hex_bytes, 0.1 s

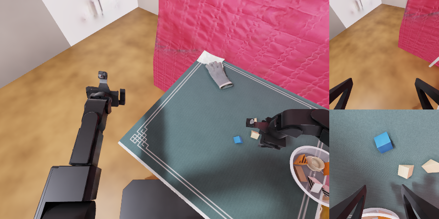R 404 584 195, 0 100 0, 36 0 93, 57. L -237 519 393, -9 54 84, 99 14 1, 99. Base. Camera 667, 0 87 50, 100 -1 0

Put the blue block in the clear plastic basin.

8C78228237F78006726C2800800800800800800027800800800
